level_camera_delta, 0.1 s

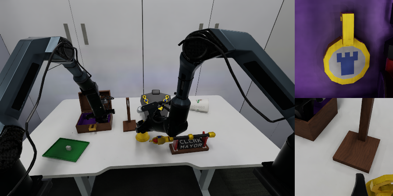R -20 409 502, -51 52 69, 81 1 59, 48. L -227 483 579, 17 99 2, 97 -17 14, 11. Camera 505, 0 48 88, 100 0 0

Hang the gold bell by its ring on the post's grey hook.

R496509507499500497501 L500500500500500500489
